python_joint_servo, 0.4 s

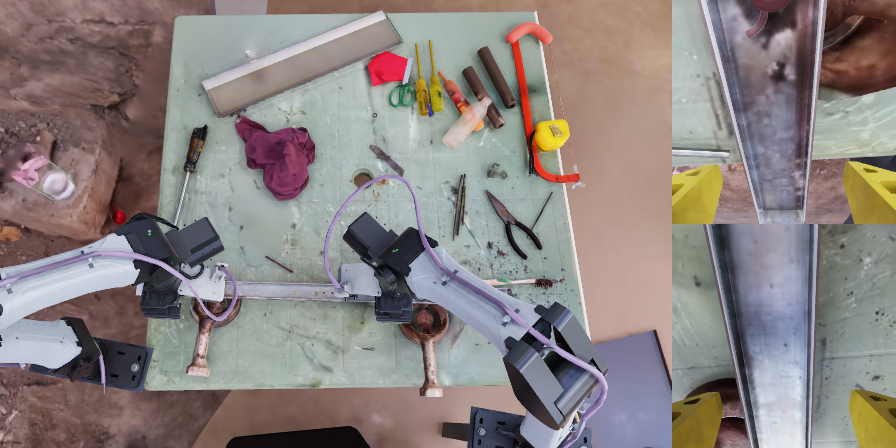R joints 54 110 78 -59 1 -44, 209 -122 55, 1 -2 -100, 99 14 1, 65. L joints -46 83 48 -63 -6 36, 145 276 58, -2 17 -99, -99 -14 0, 65. Camera -15 -58 1051, 32 6 -95, 17 -98 0
right.servo_j([0.937, 1.914, 1.365, -1.026, 0.020, -0.776])
right.gripper.move(0.065)
left.servo_j([-0.795, 1.444, 0.839, -1.100, -0.102, 0.626])
left.gripper.move(0.065)

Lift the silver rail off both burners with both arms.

right.servo_j([0.938, 1.930, 1.342, -0.997, 0.007, -0.785])
right.gripper.move(0.024)
left.servo_j([-0.786, 1.476, 0.822, -1.070, -0.094, 0.628])
left.gripper.move(0.023)
